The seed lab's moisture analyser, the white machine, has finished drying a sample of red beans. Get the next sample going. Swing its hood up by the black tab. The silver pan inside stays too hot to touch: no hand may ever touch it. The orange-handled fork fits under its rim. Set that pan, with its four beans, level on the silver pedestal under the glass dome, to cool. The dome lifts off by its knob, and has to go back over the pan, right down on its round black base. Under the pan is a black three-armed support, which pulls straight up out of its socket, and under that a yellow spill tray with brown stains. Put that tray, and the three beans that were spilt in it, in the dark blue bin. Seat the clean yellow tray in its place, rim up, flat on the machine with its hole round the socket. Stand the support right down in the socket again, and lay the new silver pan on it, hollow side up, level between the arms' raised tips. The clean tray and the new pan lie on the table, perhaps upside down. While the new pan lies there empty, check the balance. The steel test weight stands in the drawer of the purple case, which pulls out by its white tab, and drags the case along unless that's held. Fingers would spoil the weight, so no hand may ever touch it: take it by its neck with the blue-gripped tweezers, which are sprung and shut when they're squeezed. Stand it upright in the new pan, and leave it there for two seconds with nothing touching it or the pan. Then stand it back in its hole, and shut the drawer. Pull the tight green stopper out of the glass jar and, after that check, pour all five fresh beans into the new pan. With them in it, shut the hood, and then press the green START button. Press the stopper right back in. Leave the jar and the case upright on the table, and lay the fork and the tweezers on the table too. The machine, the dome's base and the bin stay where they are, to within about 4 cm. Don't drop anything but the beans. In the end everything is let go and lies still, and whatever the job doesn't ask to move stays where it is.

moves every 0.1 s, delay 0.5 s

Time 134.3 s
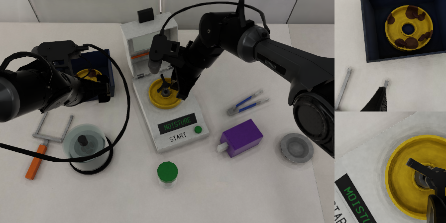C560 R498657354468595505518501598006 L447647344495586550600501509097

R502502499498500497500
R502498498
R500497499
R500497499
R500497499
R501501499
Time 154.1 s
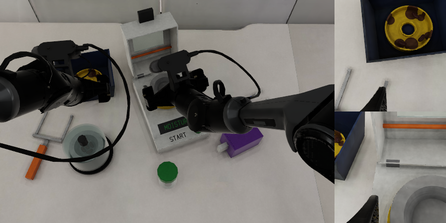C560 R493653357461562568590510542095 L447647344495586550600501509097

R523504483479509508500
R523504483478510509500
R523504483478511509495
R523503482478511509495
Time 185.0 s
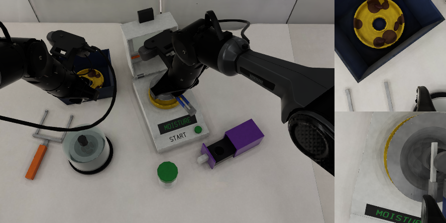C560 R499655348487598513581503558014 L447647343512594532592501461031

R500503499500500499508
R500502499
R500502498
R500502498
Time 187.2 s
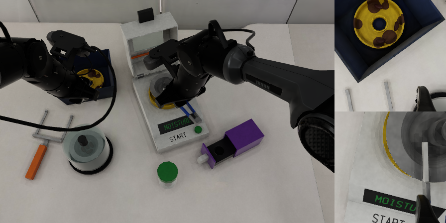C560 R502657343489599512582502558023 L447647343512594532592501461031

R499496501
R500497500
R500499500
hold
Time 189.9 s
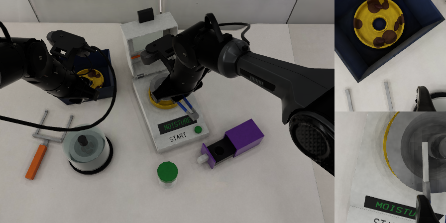C560 R500656346489599510582503558023 L447647343512594532592501461031

R503502499
R503502499
R503502499
R502502499498500500487
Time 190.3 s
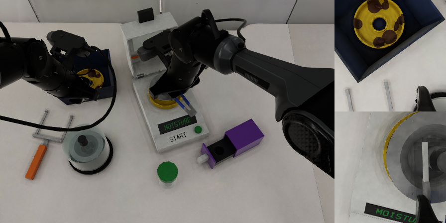C560 R499656348489599510581503558023 L447647343512594532592501461031

R502501499499500500486
R501501500500500500492
hold
hold
hold
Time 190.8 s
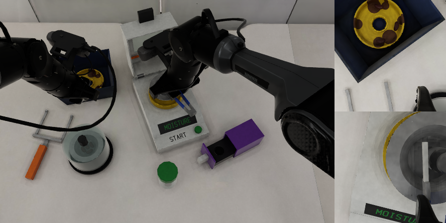C560 R499656348489599509582504558018 L448647343512594532592501461031

R500500499500500500505
R500500499
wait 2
R501489500
R501478500
R502472498
R502467498
R506471493502501501500
R511477489502502501500
R519487479501503501500
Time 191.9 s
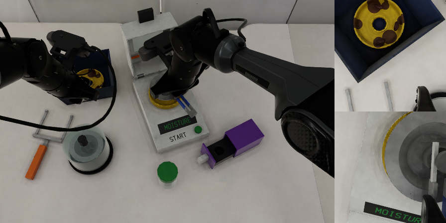C560 R500656347490599508582504558014 L447647343512594532592501461031

R523494474501504501500
R521497476502504502500
R520498478504504503500
R521499477504505503500
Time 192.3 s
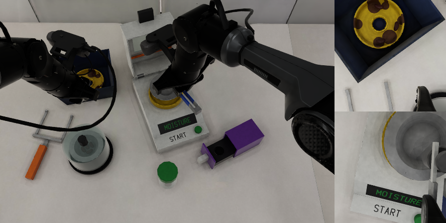C560 R503648344491599507582504558014 L447647343512594532592501461031

R522501476504505503500
R523503476504505502500
R523504476504504502500
R522504477504504502500
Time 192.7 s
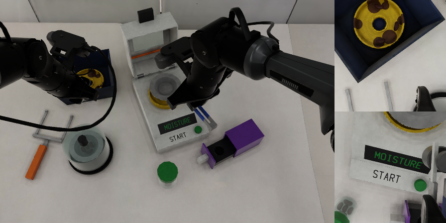C560 R511648333492600505583504555014 L447647343512594532592501461031

R521506478504504502500
R521509479504504502500
R516515484503504502500
R511518490503503502500
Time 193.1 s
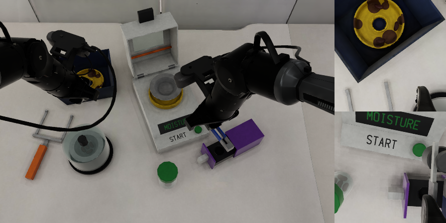C560 R519650323492600505585504552014 L447647343512594532592501461031

R505513497504502502500
R501511502504502502500
R498511505504501502500
R497512506503501502500
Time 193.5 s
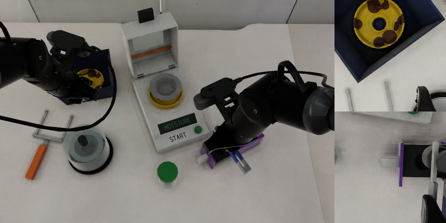C560 R528655312492600506588504548014 L448647343512594532592501461031

R498512505
R498511504
R498510504
R498509505
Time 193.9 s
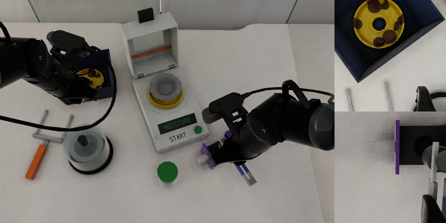C560 R530659310492599507588504547014 L447647343512594532592501461031

R498509505
R498508505
R498506504
R498503504
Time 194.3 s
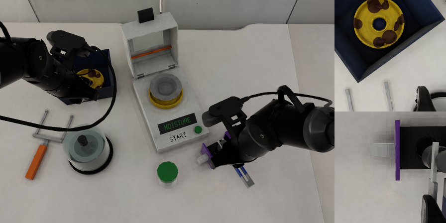C560 R530663310491599508589504546014 L447647343512594532592501461031

R498501504
R498500504
R498500504
R498500503
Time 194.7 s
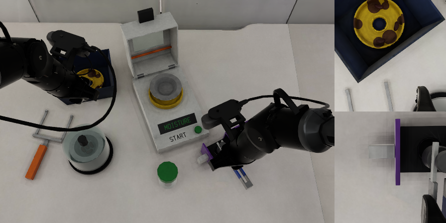C560 R530666310491599508589504546014 L447647343512594532592501461031

R499500503
R499500502
hold
hold
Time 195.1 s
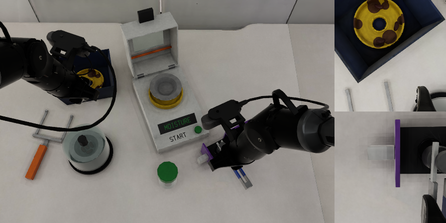C560 R530666311491599509589504546014 L447647343512594532592501461031

hold
R499503501501500499500
R500508501502501499500
R500507500
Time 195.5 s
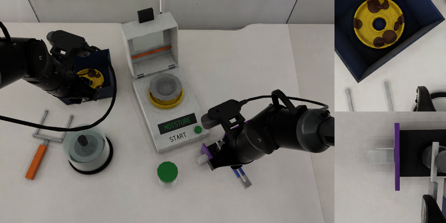C560 R530666311491599509589504546014 L448647343512594532592501461031

R500504499
R499502497
R499501496
R499501496
R500501496
R500501497
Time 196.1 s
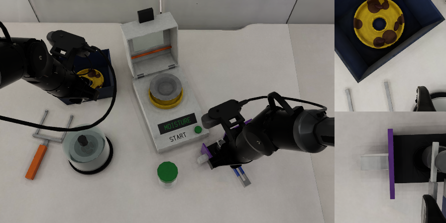C560 R530668312491599512590503544014 L447647343512594532592501461031

R500503498
R500505499
R500508499
R500509500
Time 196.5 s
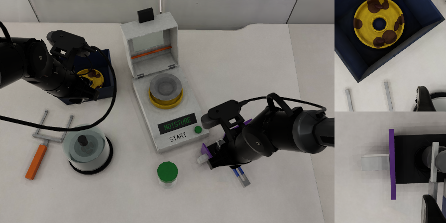C560 R530668312491599511590503544014 L448647343512594532592501461031

R500508500
R501509500
R501506500
R501503500
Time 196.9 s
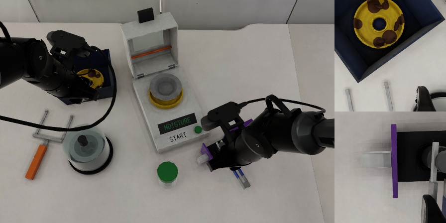C560 R530669311492599511589503545014 L448647343512594532592501461031

hold
hold
hold
R501501500500500500514
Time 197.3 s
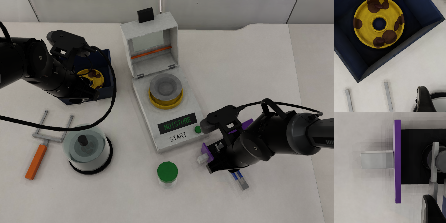C560 R530672311492599511589503545014 L448647343512594532592501461031

R501501501500500500508
R501500500
hold
hold
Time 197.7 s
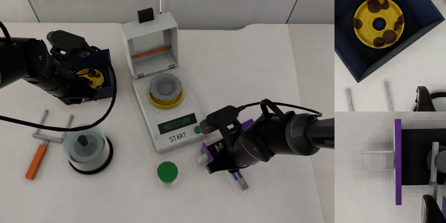C560 R530672311492599511589503545014 L448647343512594532592501461031

hold
hold
hold
hold
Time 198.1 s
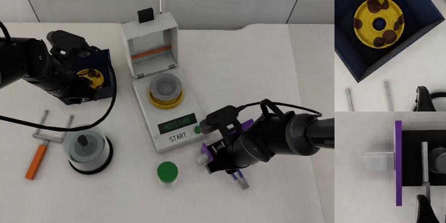C560 R529672311491599511589503545024 L448647343512594532592501461031

R503499494
R505498488
R508496483
R508494483
R506489489
R505485496
R508473502
R514465502500501500500
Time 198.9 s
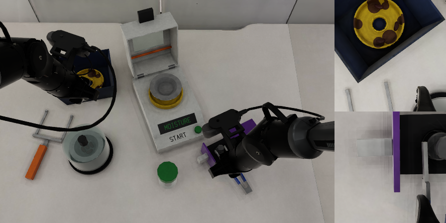C560 R532673308493599510589502545023 L448647343512594532592501461031

R523466504
R527469508498502499500
R533478512
R536484514499501500500
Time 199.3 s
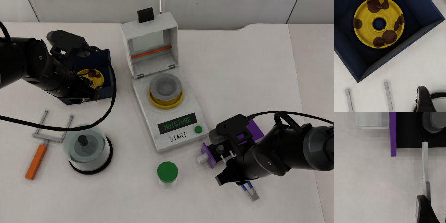C560 R534669305491599512589502545023 L448647343512594532592501461031

R535489514
R535495515500501500500
R536499516
R536502517500501501500
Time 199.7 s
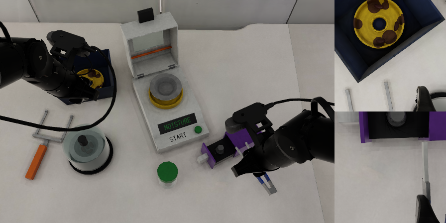C560 R543659307493599510590502543023 L448647343512594532592501461031

R534510517
R532517517500501500500
R520513514
R514518514
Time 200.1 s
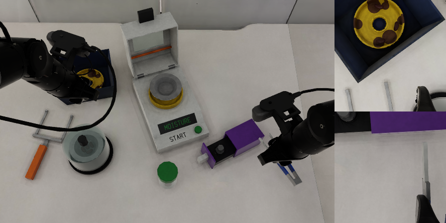C560 R555657310494599509591502542023 L448647343512594532592501461031

R511522513502501500500
R510524513
R508521510
R505518508
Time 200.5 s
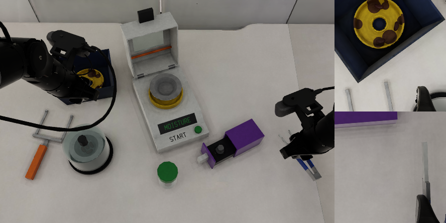C560 R566662314494600507592503540023 L448647343512594532592501461031

R504515507
R503513505
R502509503
R501508503
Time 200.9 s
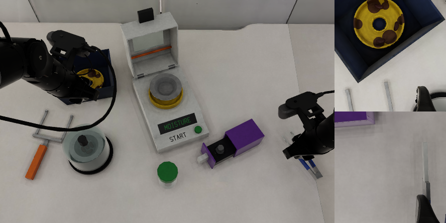C560 R570669316494600507592503539023 L448647343512594532592501461031

R501508502
R501509502
R501509502
R500508502
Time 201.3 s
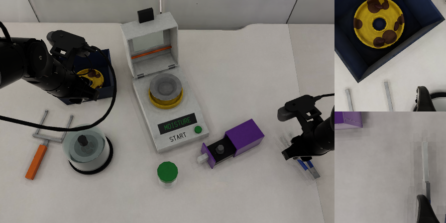C560 R571675318494600508592502540023 L448647343512594532592501461031

R500505501
R500502501
hold
hold
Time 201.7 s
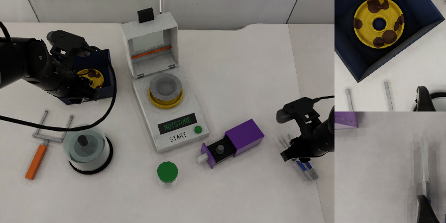C560 R572677318494600508592502540023 L448647343512594532592501461031

hold
R500500501500501500525 L510492494499498500500
R500500501500501500525 L519485487498496500500
R500488501500501500513 L529485481498494500500
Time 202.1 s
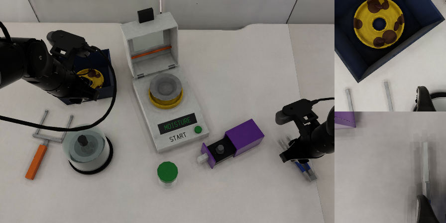C560 R572678318494599508592502539023 L448647343512594532592501461031

R500476500 L534489478498494501500
R500476500 L526494483498495501500
R499478500499503501500 L526499483498495501495
R498479501498505501500 L529502482498495501495
R498478502498507501500 L535504480498494501493
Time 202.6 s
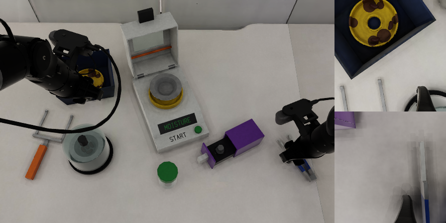C560 R572678318494599509592502539048 L452644340512594531593500464031

R498483501498505500500 L525503485499495501500
R497486501497507500500 L525505485499495501490
R495487502496510501500 L529509483498494501491
R494485502496512501500 L535511480497494501495
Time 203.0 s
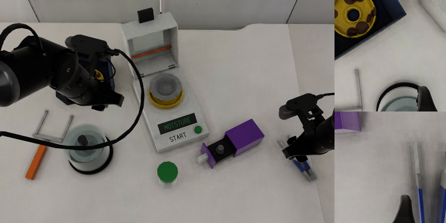C560 R571672318493599509593503537048 L461642334509595530595501468029

R495488502497509501500 L525509486498495501500
R494489502497510501500 L525510486498495502495
R493489503496511501500 L528511484498495502495
R492488503495513501500 L534513480498494502495
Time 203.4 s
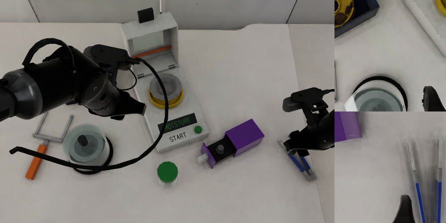C560 R571668319493600506596505527048 L472643328508595530597500474017

R494490502496509501500 L525510485498496502500
R494492501496510501500 L524512485498495502495
R492492502496511501500 L527514484498495502495
R490491503495513501500 L533517481498494502500
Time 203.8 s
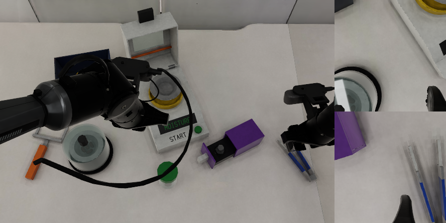C560 R569665319492600503598507516048 L481645323506596528598500479013

R492494502496510501500 L523513486499495502500
R491494501495511501509 L522516487499495502500
R489493502493514502509 L524521487499495502500
R489493502494514502500 L521521488499496502500
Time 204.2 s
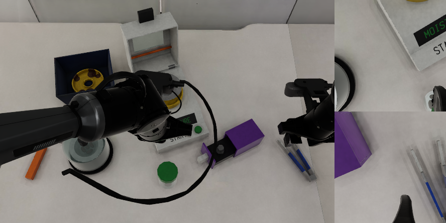C560 R567663320491600501600509504048 L491648318504596527599500484002

R488493502493516502506 L520525489499496502500
R485492503492518503505 L519528490499496502500
R483491504491521503507 L514528493499497501500
R482491504491522503505 L507526496
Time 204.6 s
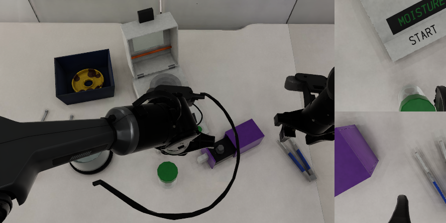C560 R565661322490599498599510489056 L502653312503597525600500491000

R482492504491522503508 L503517499
R482492503491522503506 L502510500
R482492503491522503509 L500506499
R482492503491523503507 L499505499
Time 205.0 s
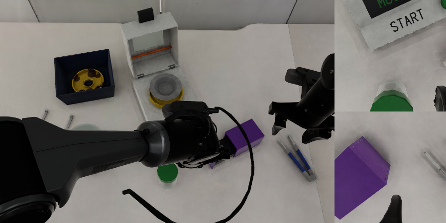C560 R561659324486599493594511469064 L507662309500597523600501496000

R482493504491522503506 L499504499
R481493504490522503500 L499505499
R482496504490522503500 L499504498
R482498503490522503500 L499503498
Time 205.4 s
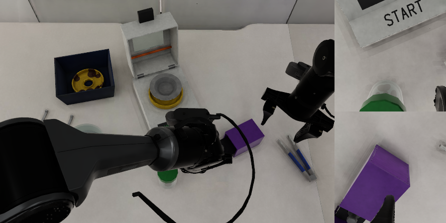C560 R555657326481598490583511446074 L508665309500597523600501497000

R484502503492519503500 L499502499
R486504502493516502500
R489505502494512502500
R492503502496508501500
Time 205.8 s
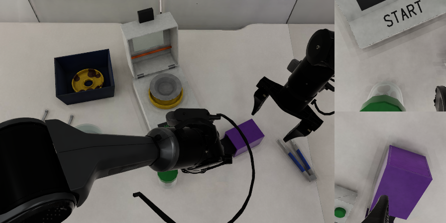C560 R551656328475596487569508428080 L508665309500597524600501496000

R495503502498504501500
R496504501
R497506502
R497507502
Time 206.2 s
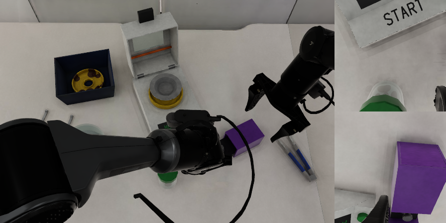C560 R546658329469594485550503414080 L508666308499597524600502496000

R498506500
R498503499
R498501499
R498500498
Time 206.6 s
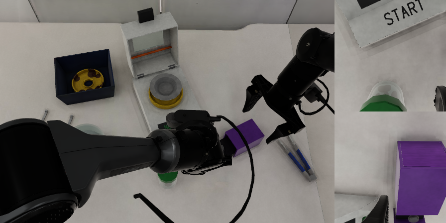C560 R545660329468593484547501412080 L508666308499597524600502496000

R498499498
R498499498
R498499498
R499499499
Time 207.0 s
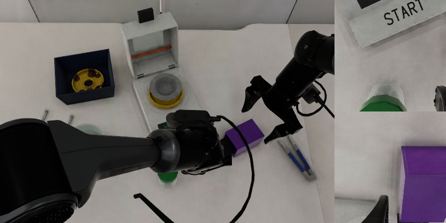C560 R545662330468594485546502411080 L508666308499597524600502496000

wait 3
R499507499499501500500 L500506501
R499514498 L501512501
R499520498499501500495 L501517502
R499523500500501500495 L501519503
R499522502501501500494 L501518503
R499520502 L501517503
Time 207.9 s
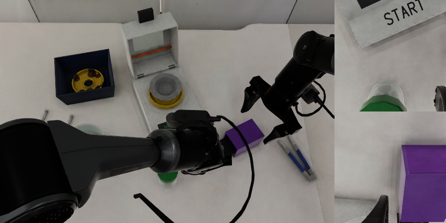C560 R545662330468594485547502412080 L508666308499597524600502496000

R499513502501500500490 L500510503
R500507502501500500491 L500505503
R500503502501500499495 L499501503
R500502502 L499500502
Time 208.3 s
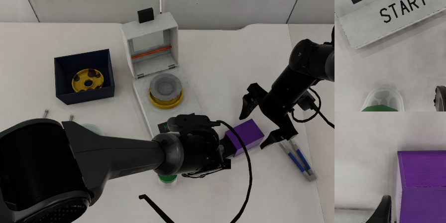C560 R544668329468593483546500411075 L509672308499597523600502495000

R500502502 L500499502
R501502502
R502502502
R501501501
